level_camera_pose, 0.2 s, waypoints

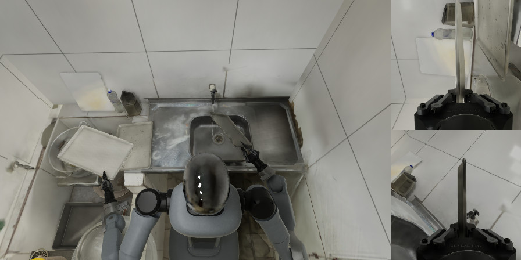R 237 1116 544, -61 -18 77, 66 -64 38, 13. L -551 1168 389, -38 3 93, 1 100 -2, 13. Camera 1266, -2 87 50, 100 2 0
R559779386439482577566436538013 L362792347462503593501600498013

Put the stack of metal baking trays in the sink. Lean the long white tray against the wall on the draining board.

R548778389431481570557426536000 L370787345468501595500600499000
